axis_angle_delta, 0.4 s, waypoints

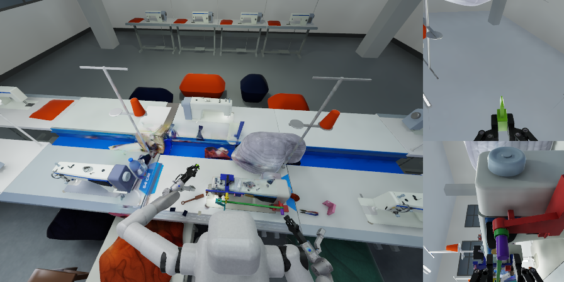R 205 -376 177, 92 40 1, 1 0 -100, 26. L 524 177 254, 63 -70 33, 78 55 -30, 11. Camera -42 72 1210, 64 0 -77, -1 -100 -1

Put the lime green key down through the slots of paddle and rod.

right position: 0.0 0.0 0.0; rotation: -0.14 -0.50 -0.85 0.1; gripper: 2.6
left position: -11.3 -2.9 -2.6; rotation: 0.42 -0.34 -0.84 25.0; gripper: 0.0
